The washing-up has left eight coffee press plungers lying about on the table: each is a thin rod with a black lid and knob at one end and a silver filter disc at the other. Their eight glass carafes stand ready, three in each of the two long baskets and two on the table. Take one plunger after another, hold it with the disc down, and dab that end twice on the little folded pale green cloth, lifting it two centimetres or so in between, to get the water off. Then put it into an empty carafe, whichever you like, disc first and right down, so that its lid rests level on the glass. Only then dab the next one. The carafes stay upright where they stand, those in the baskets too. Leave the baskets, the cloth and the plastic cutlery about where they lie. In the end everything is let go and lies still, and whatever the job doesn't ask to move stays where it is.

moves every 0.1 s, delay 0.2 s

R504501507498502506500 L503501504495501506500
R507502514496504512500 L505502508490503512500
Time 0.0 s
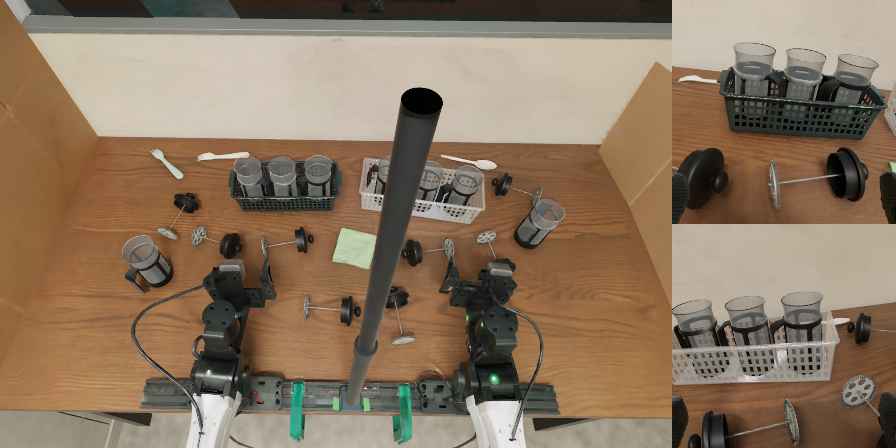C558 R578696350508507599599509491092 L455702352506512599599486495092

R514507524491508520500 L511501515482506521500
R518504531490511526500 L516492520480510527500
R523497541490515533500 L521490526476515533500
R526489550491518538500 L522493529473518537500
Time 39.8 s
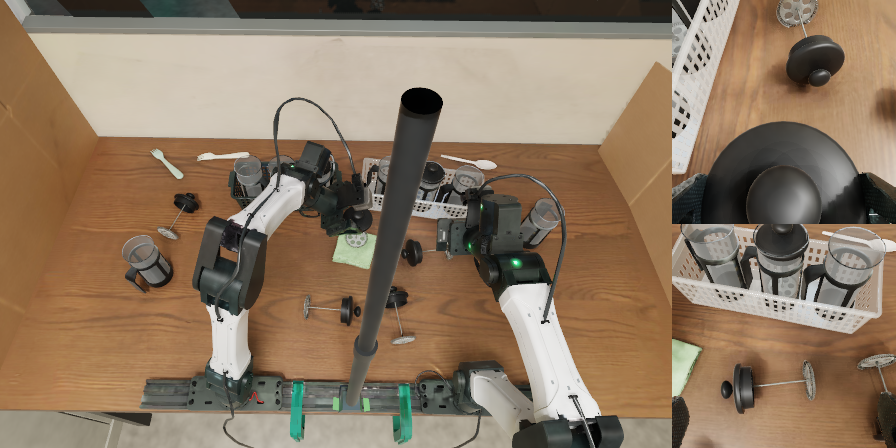C558 R569684366496566575600499506091 L519706382573568504500506400071

R499498495 L497526499493499505490
R499498495 L502499501499500499490
R499498495 L506484502503501495490
R499497495 L506471502506501494490
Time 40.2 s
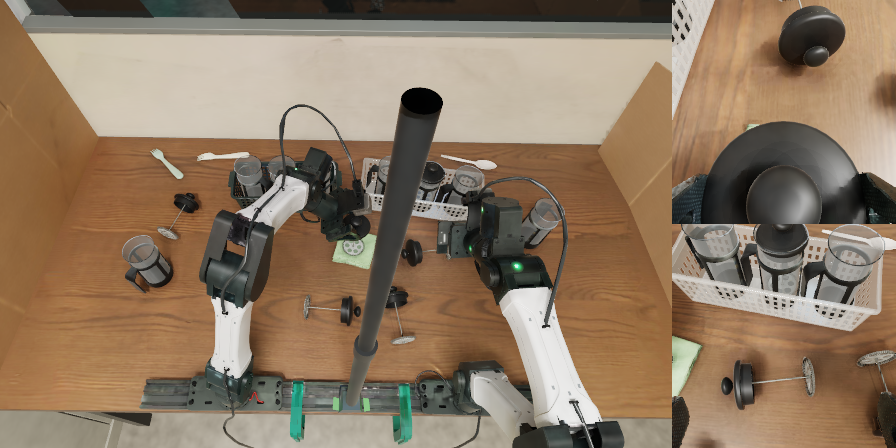C558 R569684365496566575600499506091 L518714381570571500500499400071

R499498497 L505459501509501493490
R498499499 L501435504510499493490
L497418507510497493490
L481419514506491495490
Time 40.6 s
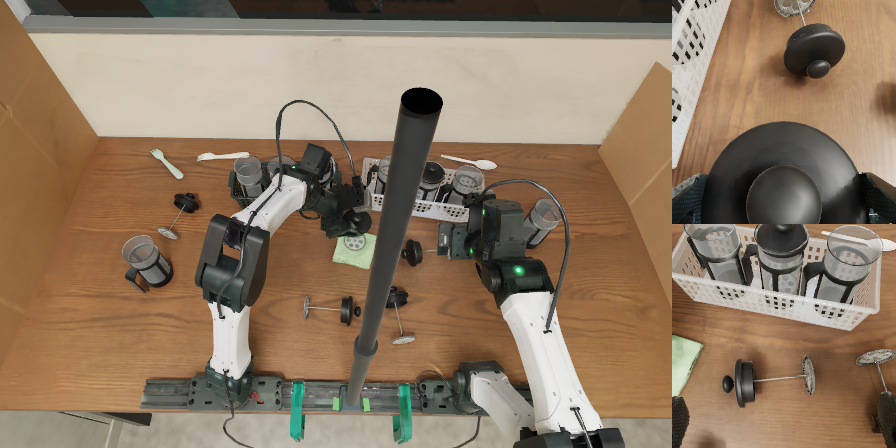C558 R569683363496565576600499506091 L519707381572570503500505400071

L464428519503484497490
L447443522499478499490
L440452524497475500490
L437457525497473500490
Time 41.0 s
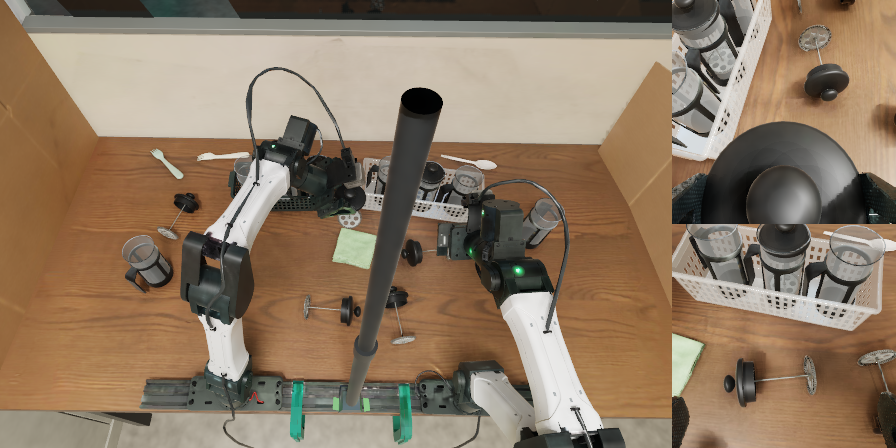C558 R569683363495565576600499507091 L511684384573567514509510401071

L435459526497473500490
L440466524496475500490
L446473523495478500490
L457496524493483500490
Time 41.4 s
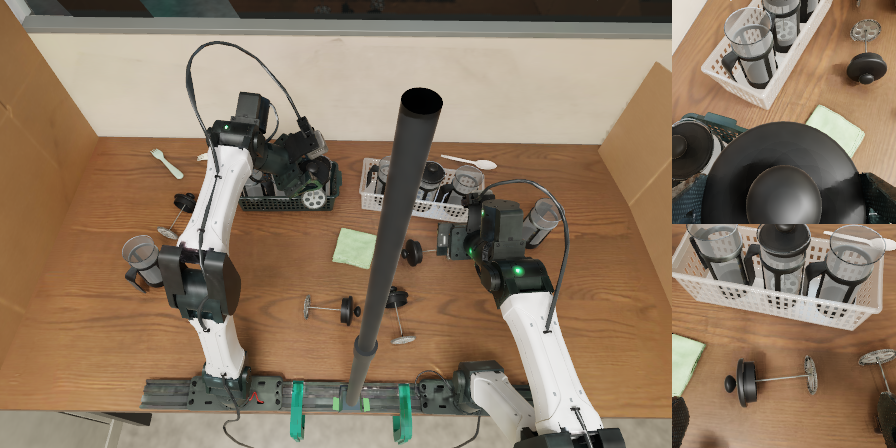C558 R569683363495565576600500507091 L493673390567569528533506406071

L464517528492486500490
L474531524491490500490
L481533520491493500490
L489523514494496500490
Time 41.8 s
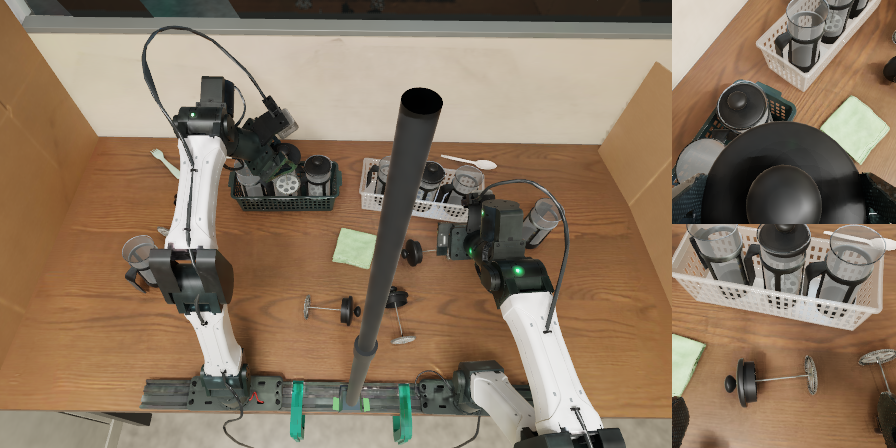C558 R569683363495565576600500507091 L476667397560570539551503414071

L494519510494497499490
L495515508495498499490
L496513507496498499490
L496513507496498499490
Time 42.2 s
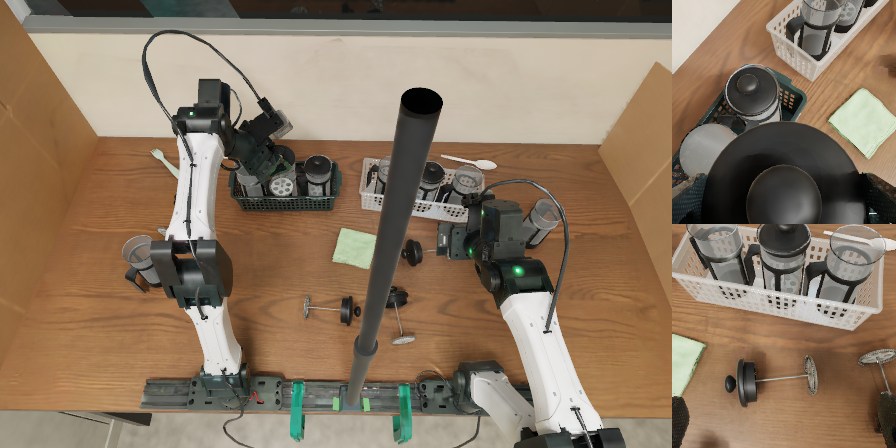C558 R569683363495565576600500507091 L474671399559572538554501416071

L496512507496498499490
L497511506497498499490
L498505504
hold
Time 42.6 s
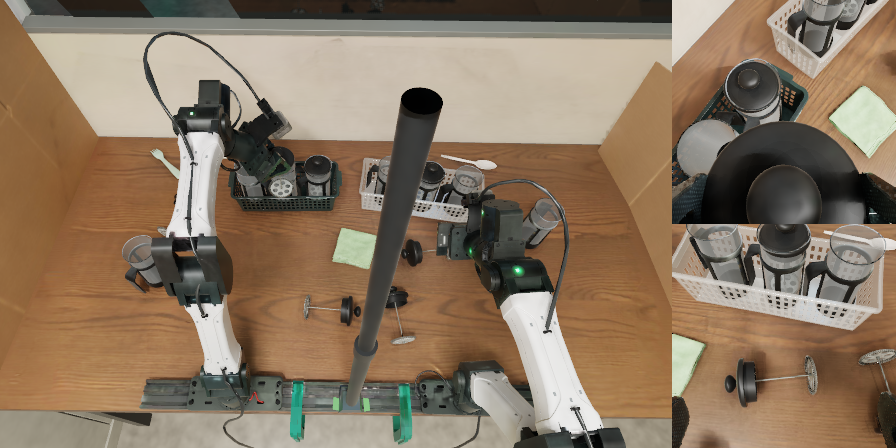C558 R569683363495565576600500507091 L473673400558572537555499416071

hold
hold
R495506497495499501500 L499500505502500500490
R490512494489498503500 L499500509505500500490
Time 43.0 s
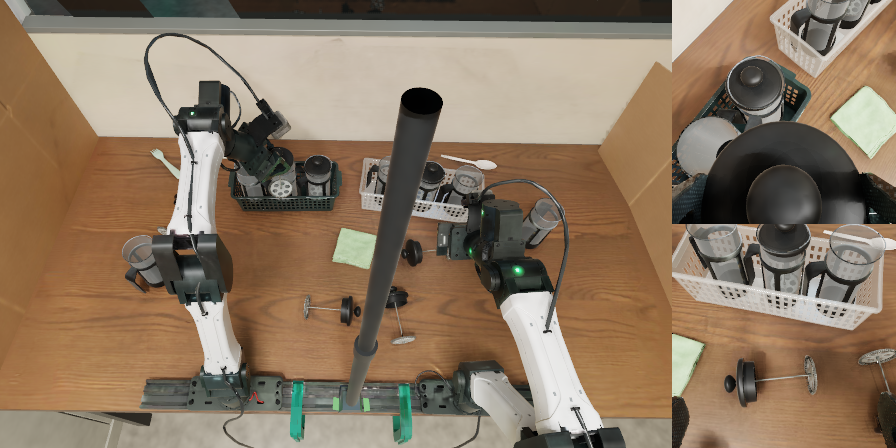C558 R569684363495565576600500506091 L472674401558572537555498417071

R478523489476497505500 L497500518509499501490
R468525487468496506500 L496503523510499501490
R460526487463496505500 L495504525511499501490
R457529486461497503500 L494507526510499501490
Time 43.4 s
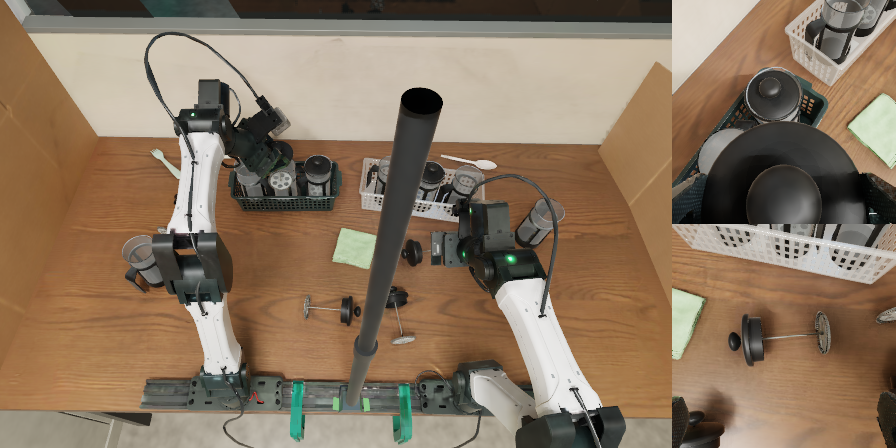C558 R565694358494582557600502509091 L472673406558569544556505417071

R455531486460498500500 L495513523506499501490
R455533486460499497500 L497517521504500501490
R458531488464500494500 L499517515
R460530490467500492500 L499514509
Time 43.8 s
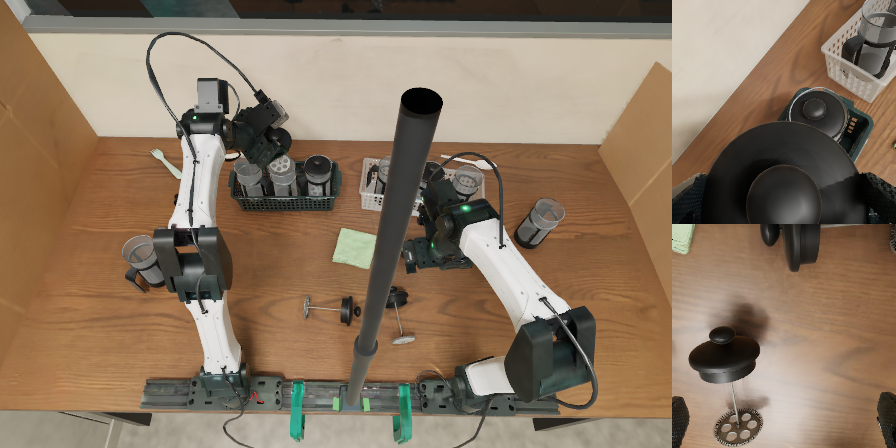C558 R553708350495600506599504513091 L471674416557563553556517419071

R469520495477500494500 L499509504
R477513499486500497500 L499505502
R485502503495501501500 L500503501
R489497505499502503500 L500503501
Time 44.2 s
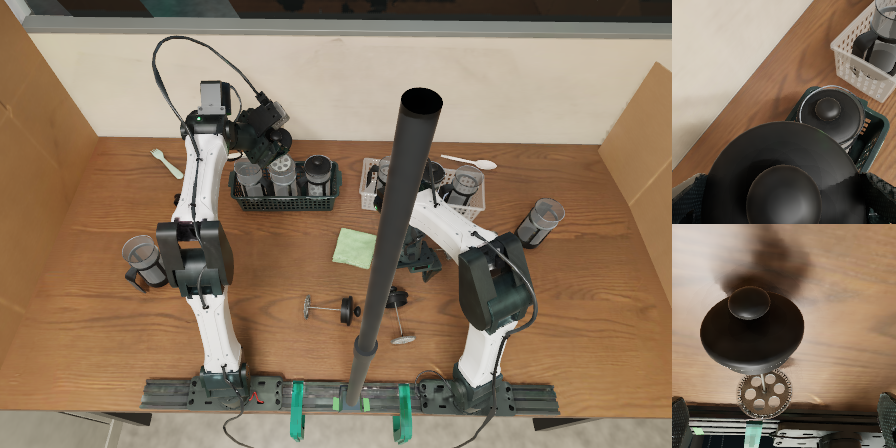C558 R543720345508594468599497516091 L470678419557562553556517419071

R492496504500502503500 L500503501
R493496504500502503500 L500503501
R493497503500501503500 L500503500
R493497504500501503500 L500503500
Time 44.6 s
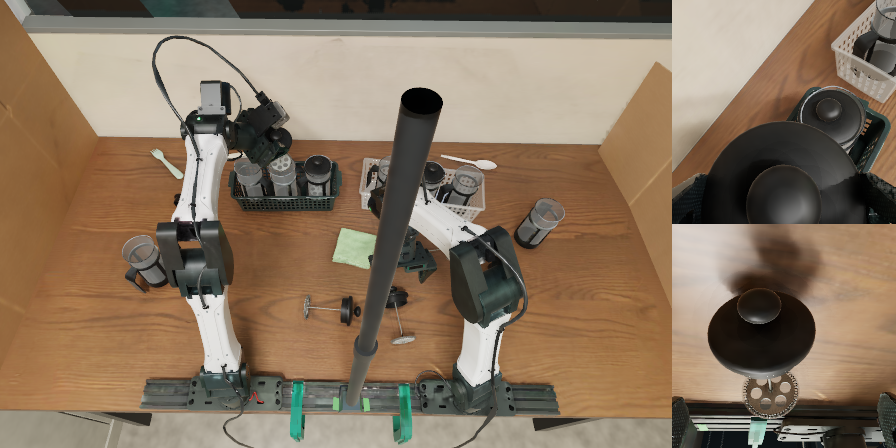C558 R542721345509593465599496516091 L470678419557562554556518419071

R494498503500501503500
R496498501
R498499500
hold
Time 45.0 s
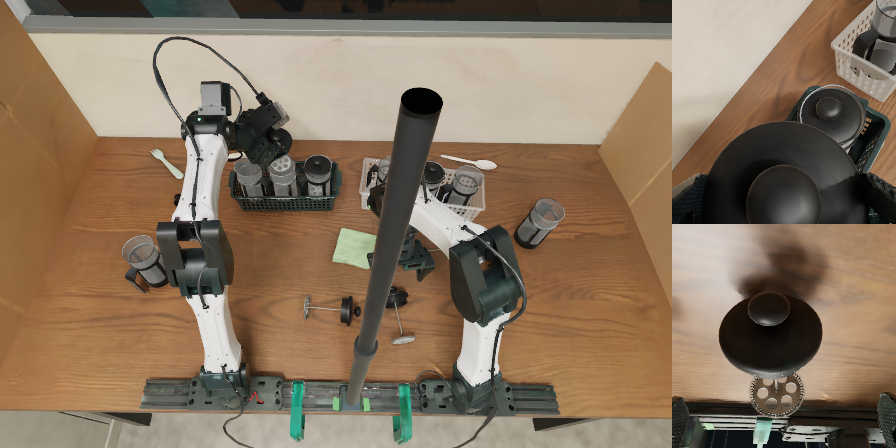C558 R540720346507594465599498515091 L470678419557563553556517419071

hold
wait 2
R499508500 L500506502499500500490
R497515500 L500512503497500499490
R497528498 L499521504495500499490
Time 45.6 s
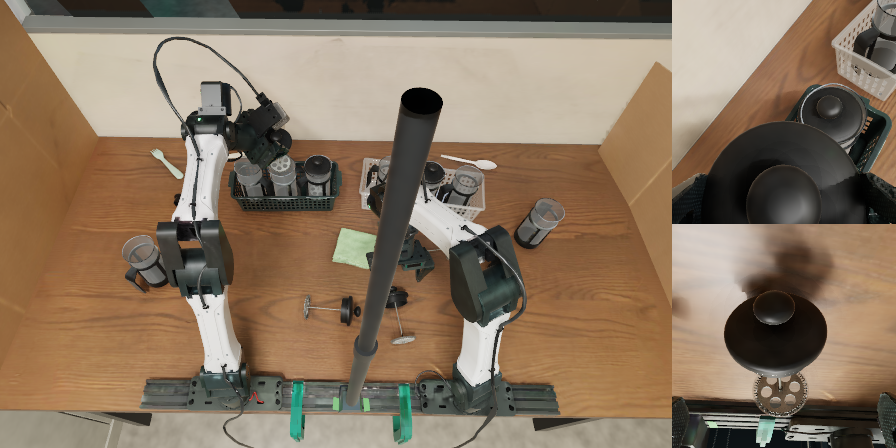C558 R540720346506594465599499514091 L470678419557563553556518419071

R499539492498499499500 L499527505493500499490
R503539487496499498500 L499530505493500499490
R505533487496499497500 L499531506493500499490
R505525489497500498500 L499531506493500499490
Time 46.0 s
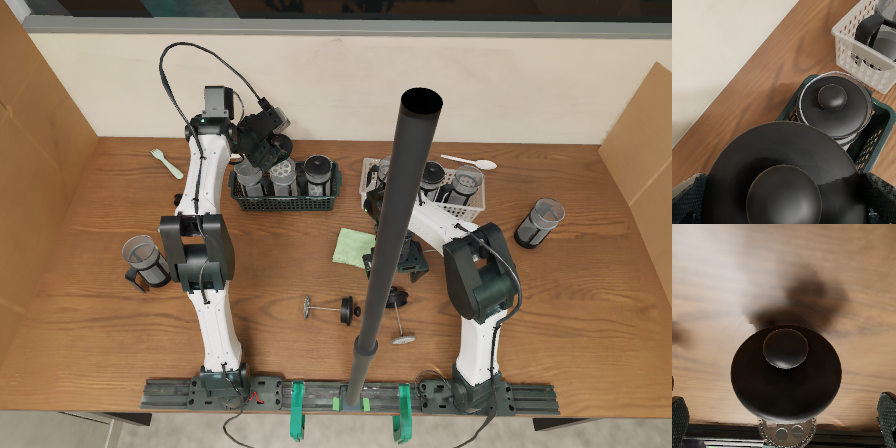C558 R538726348505595468599500515091 L470684420557565551556514419071

R504522489 L499532506493500499490
R505516490497500498500 L500529506494500499490
R504511490497499498500 L500525506495500499490
R504507491 L499520505497500499490
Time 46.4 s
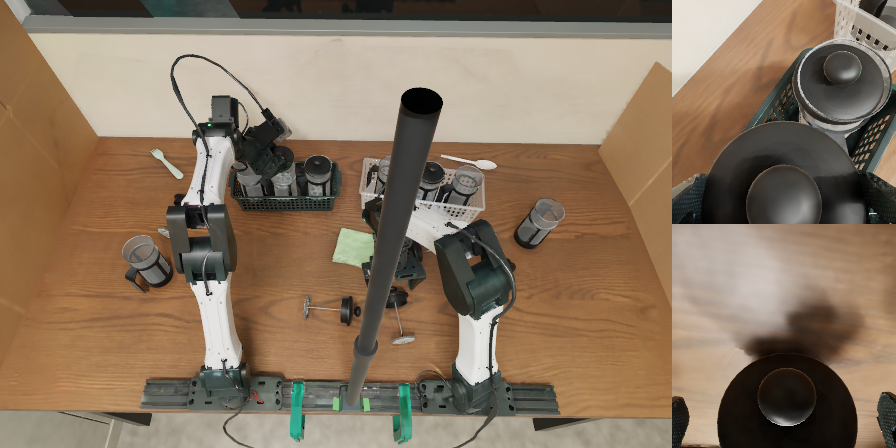C558 R538734347505594467599500515091 L470696422557569544556506418071

R504506492 L500516505498500499490
R504506492 L500511503498500500490
R504506492 L500510501
R503505494 L500508501498500500490
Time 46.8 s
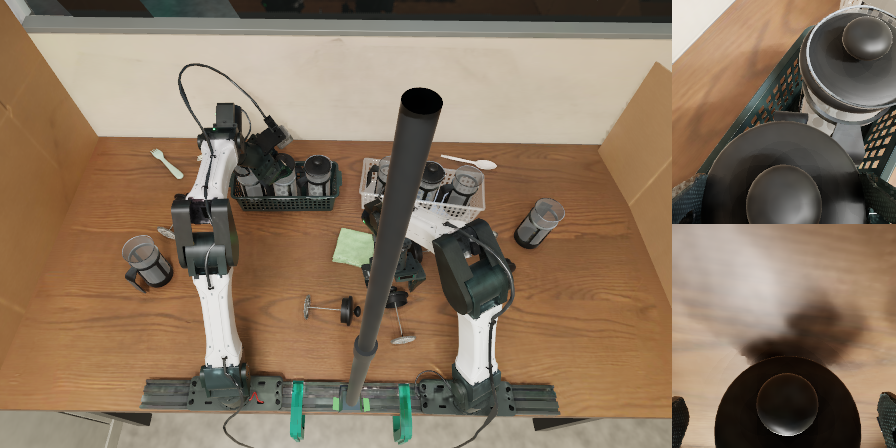C558 R538735346506594466599499515091 L470705424557571541556502417071

R502503497 L500506501
R501501499 L500504501
hold
hold
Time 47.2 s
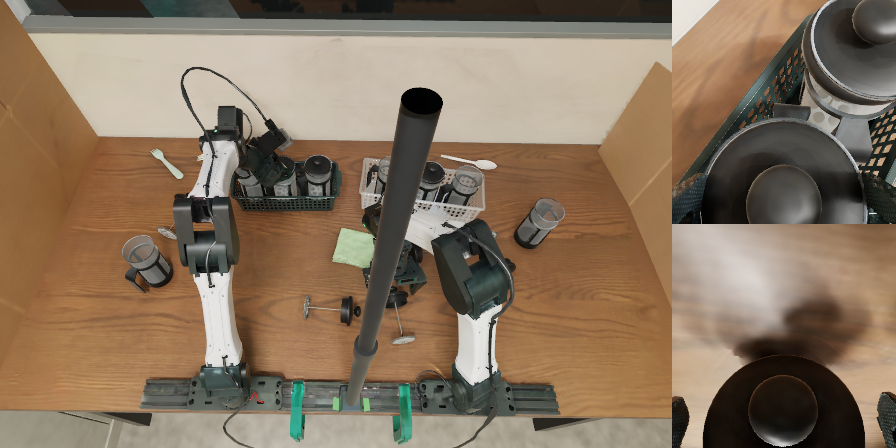C558 R539737344507593465599499515091 L470708424557572539556500417071

hold
R501500500500500500460 L500499500500500499516
R501500500500500500460 L500499500500500499516
R501500500500500500460 L497475500504500500514
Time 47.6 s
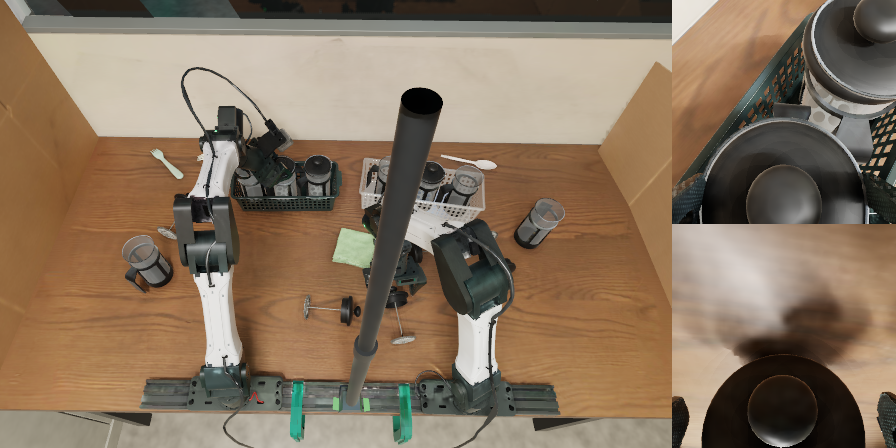C558 R539737344507593465599499515081 L470709424557572539556500417071

R500500500500500500460 L494451500507500500500
R497484506504500502460 L484438497507499501500
R493467512507500504490 L476431495508497502500
R491452519515496507490 L456449491504490505500
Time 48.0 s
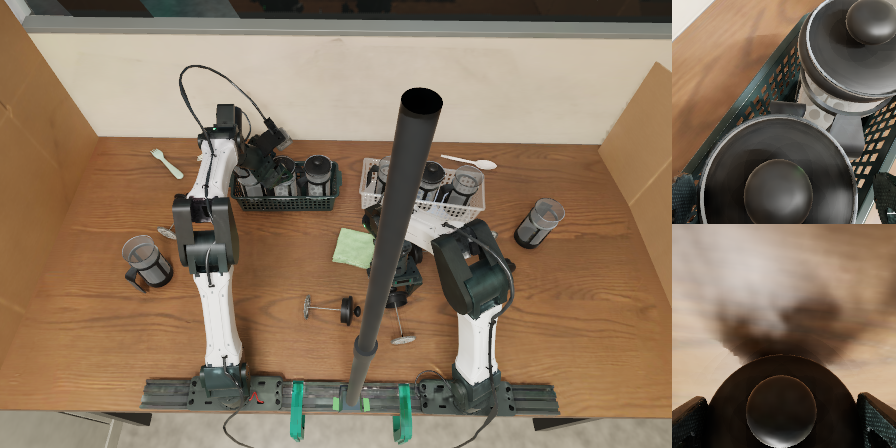C558 R539737344507593465599499515071 L469707423557573538556498417086

R487440526523493511490 L440465489501484507500
R483442533533489515490 L424483490498479510507
R481451537539487517490 L416495490495476511507
R480459539543487517490 L415505489492474511500
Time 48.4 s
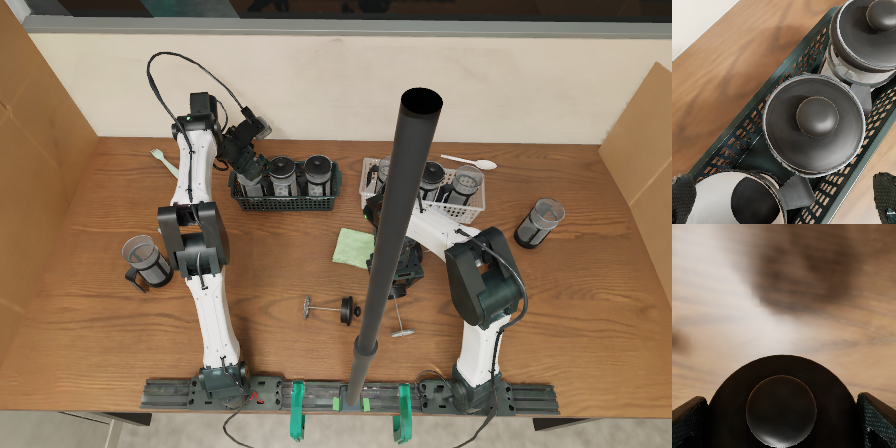C558 R537727348502597476598503518071 L454698421550576542565499424087

R484465532540488514490 L415513488491474510500
R485468532540490513490 L417519487489475509500
R485469532541491512490 L418528485487475507500
R487472529539493511490 L429534487488479505500
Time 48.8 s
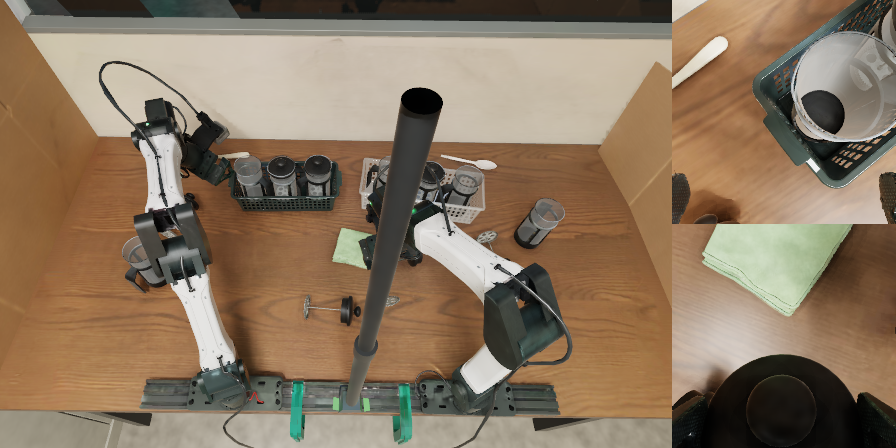C558 R528715362480595524593511534071 L426701418531583546582501443091

R488474527536495510490 L440535489490482504500
R490480525532497508490 L464531493493489503500
R490483523530498507490 L482527497496493502500
R491488520527499507490 L493514500499496501500
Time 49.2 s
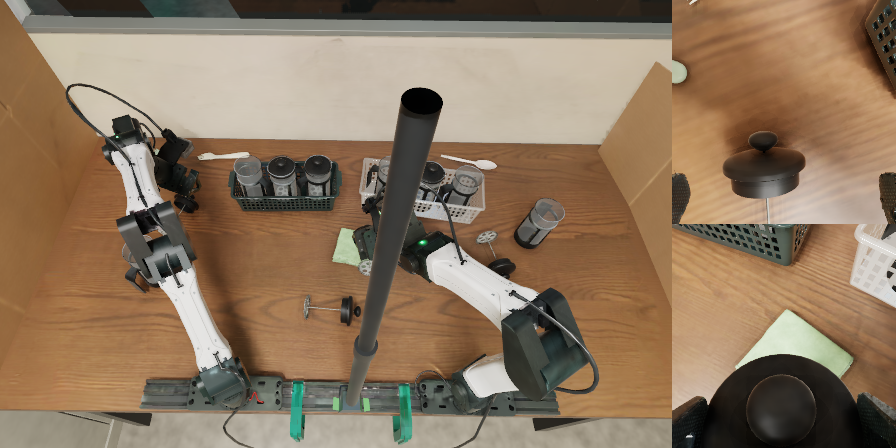C558 R522708373464573558589509544071 L405713414519590540592498460091

R492493519525500507490 L500508497498497500500
R496508513515501503490 L500502498
R499519507508501500490 L500501498
R500512504504501499490
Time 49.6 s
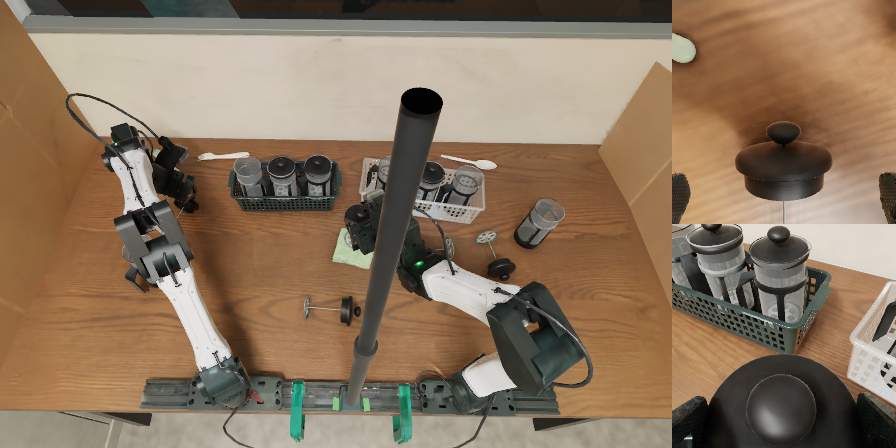C558 R517701382454541579587503549071 L400720414516591539593499464091

R501503502
R501495502
R501493503 L500497499
R501493503 L500497500
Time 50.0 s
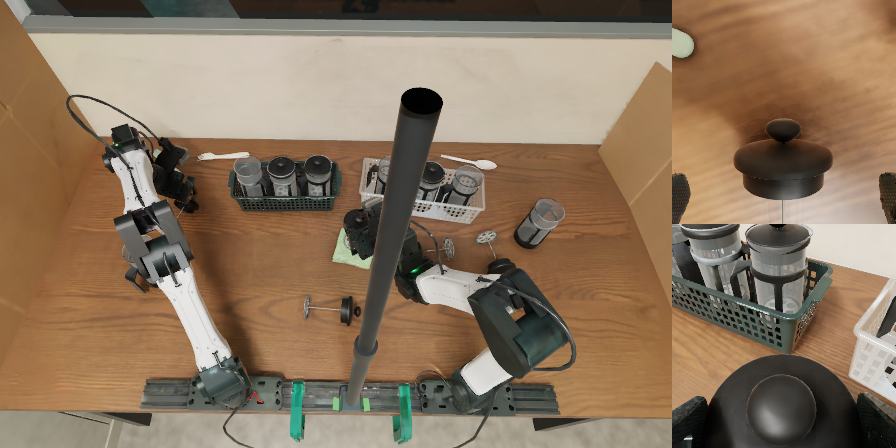C558 R516708383454538581587501549071 L400721413515591538594499466091

R501493503 L500496500
R501494502 L500496500
R500494502 L500496500
R500495501 L500496500
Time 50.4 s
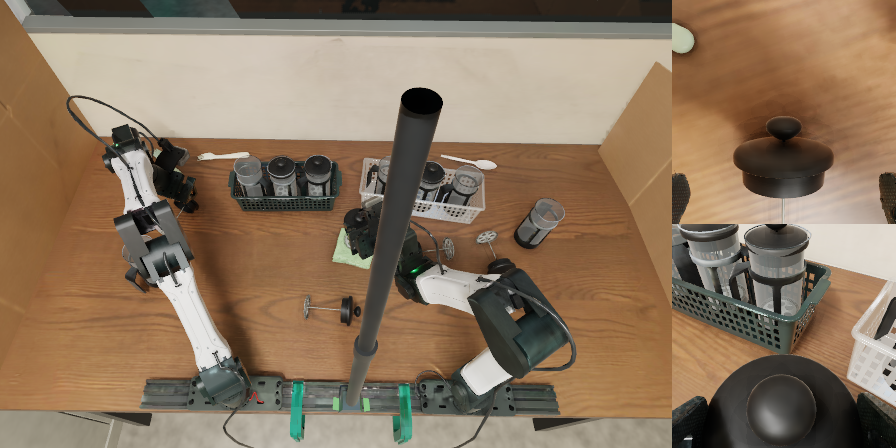C558 R516707383455537581587500549071 L400721413515591538594498467091

R499495501 L500496501
R499495501 L500496501
R499495501 L500496501
R499495501 L500496501
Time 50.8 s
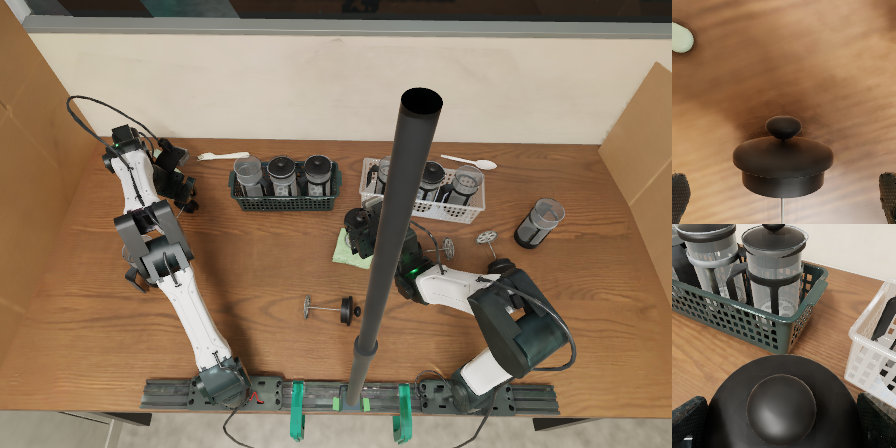C558 R517707384455537582588499548071 L400721413515591538594498467091

R499495501 L500496501
R499496501 L500496500
R499496501 L500496500
R499496501 L500496500
R499496501 L500497501
R499496501 L500498500
R499496501
R499496501
R499497501
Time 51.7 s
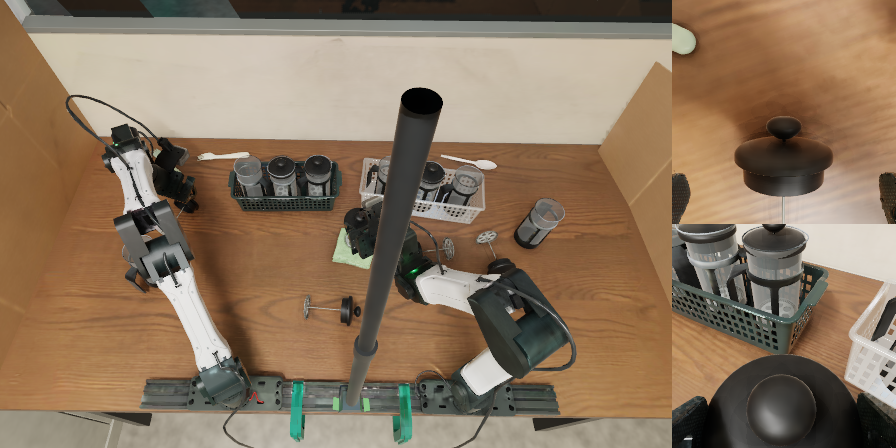C558 R517707384455537582588499548071 L400720413515591538594499467091

R499497501
R499498501
R500498501
hold
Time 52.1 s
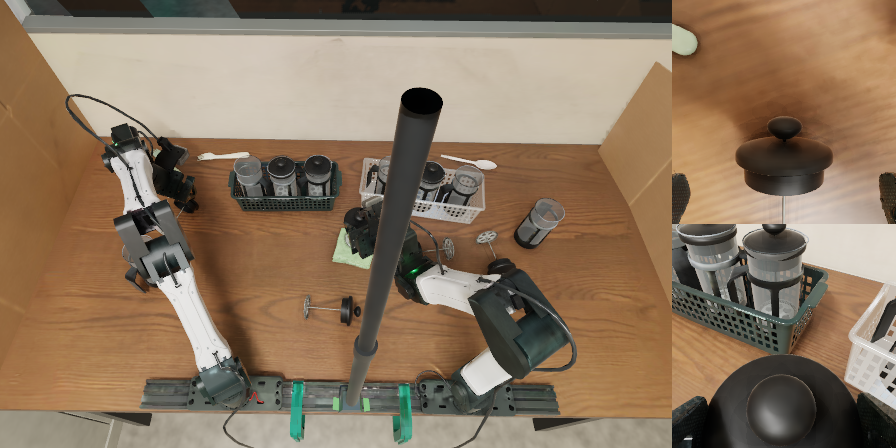C558 R516707384455536582588499548071 L400720413514591538594499467091

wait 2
R500509500498500499490 L501508502
R500518500495500498490 L501516504
R501530498492500495490 L502528504
R503541496489500493490 L504538503
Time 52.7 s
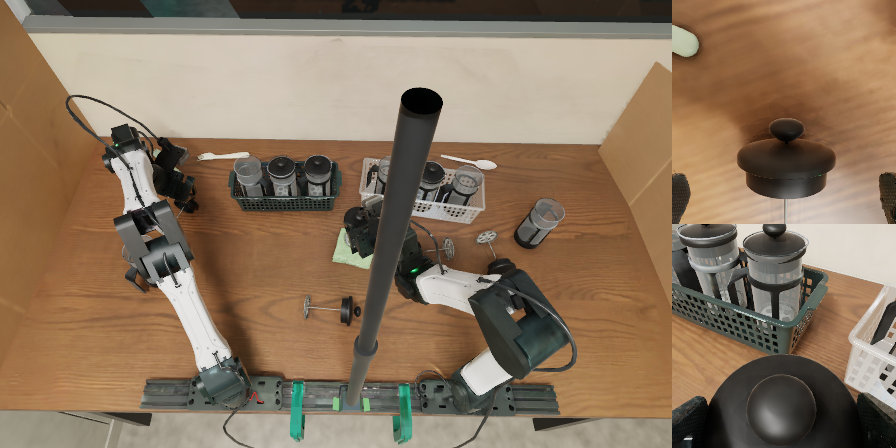C558 R516706384455536582588499548071 L400721414514591539594500467091

R503538495490500493490 L506540502496500498500
R502527496493500496490 L507539500496500497500
R500502500500500500490 L507537502496500498500
R499485502505500503490 L508541499494500497500
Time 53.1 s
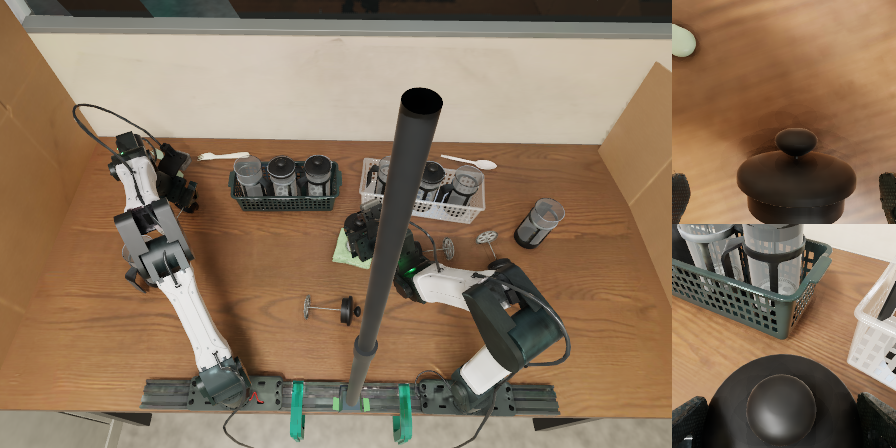C558 R517712383457542580588499548071 L399726415513590541594502467091

R499475501507500505490 L508535499494500497500
R500468500508500505490 L507531498494500497500
R501493499501500501490 L507528497494500497500
R500520500495500497490 L506527497495500497500
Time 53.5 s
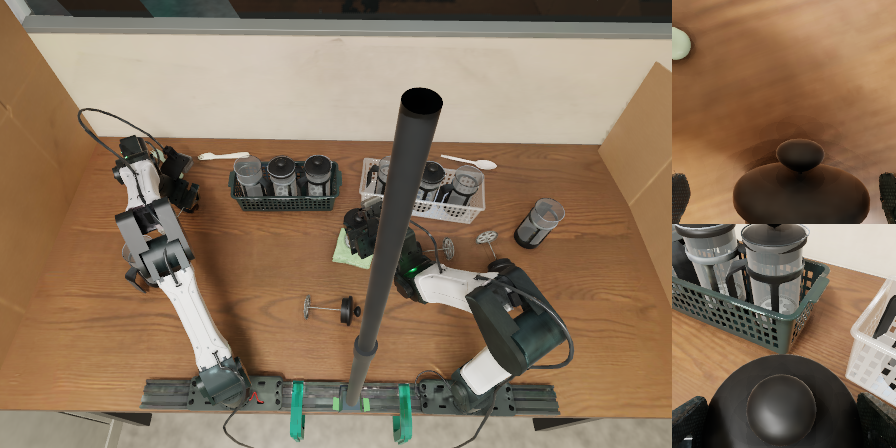C558 R516707384455536582588499548071 L399730416513590542594502467091

R502541497490500494490 L506526498495500497500
R503553495486500491490 L506526497495500497500
R504544494488500493490 L506521498495501498500
R503529496492500495490 L504512499497501499500
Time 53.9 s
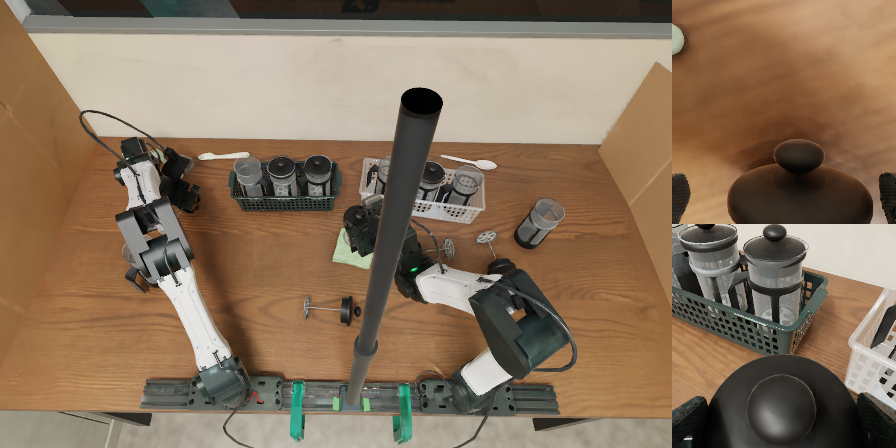C558 R516707384456537581588499548071 L400733416513590541594501467091

R500503499500500500490 L502503500
R499487502505500503490 L499498501
R499475501507500505490 L499497501
R501467498508500505490 L499497501
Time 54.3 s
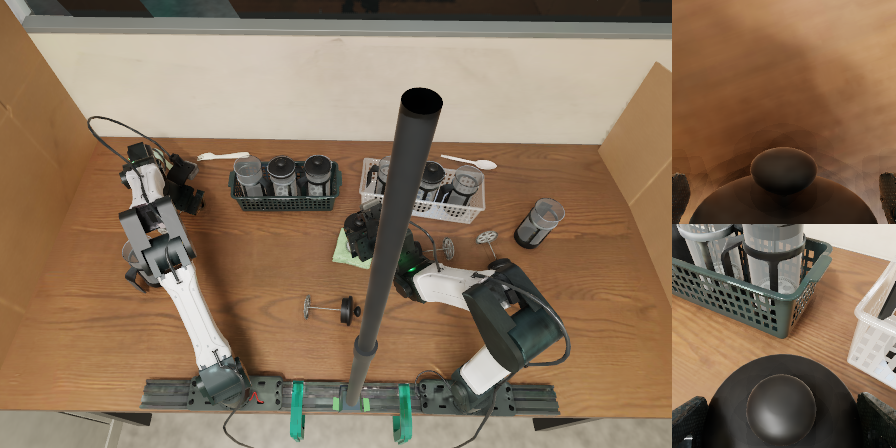C558 R516711384456542580588499548071 L401738415515591537594498466091

R506448503506504505490 L498497502
R509432509504507505490 L498497502
R528427518500519504490 L499497502
R546429524496529504490 L499498501
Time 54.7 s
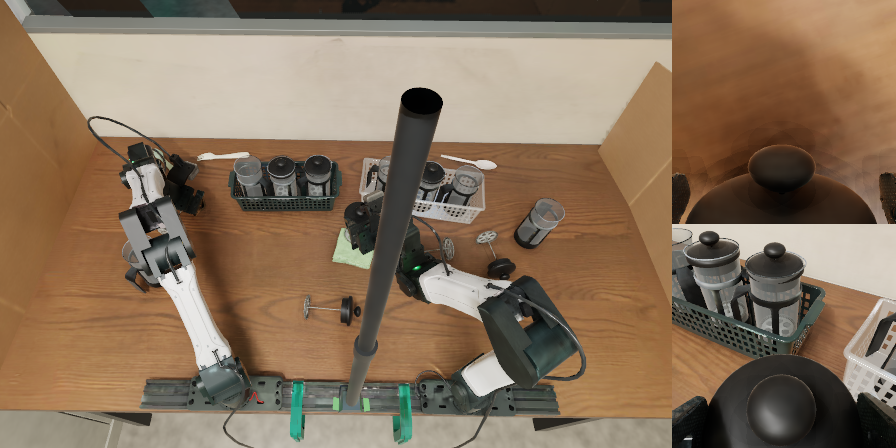C558 R517698384456534583588499548071 L401737415515592537594498466091

R561444528492537502490
R569451532491542500490
R564462530492539499490
R556472528493535498490
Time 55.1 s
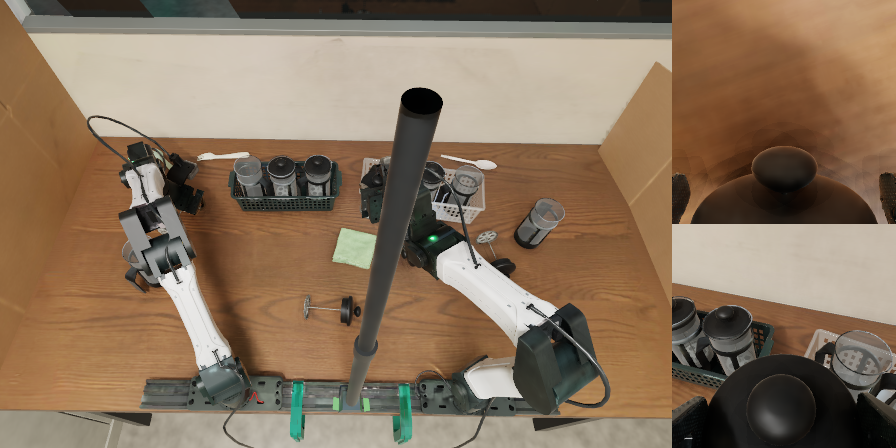C558 R528675389477540589597501525071 L401737415515592537594498466091

R544502525492526497490
R534522524492520497490
R525537519491514496490
R519543516491510496490
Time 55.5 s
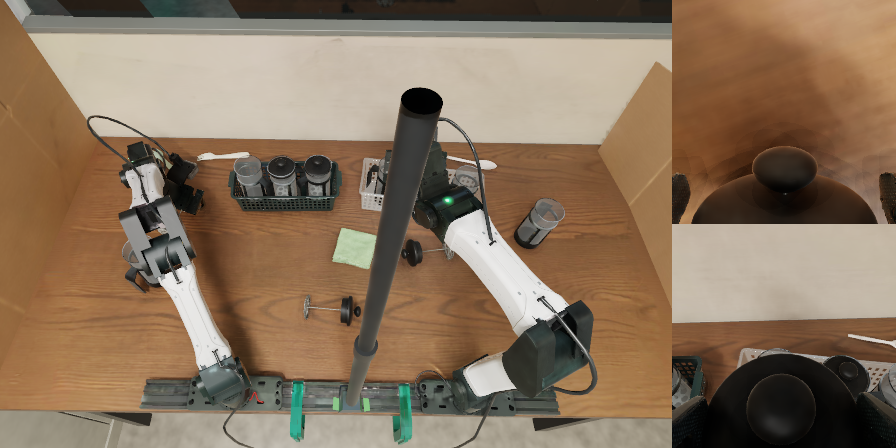C558 R543663397505546589600499494071 L401737415515592537594498466091

R514533510493507498490
R511525506495505498490
R509521504496504499490
R508521504496504499490
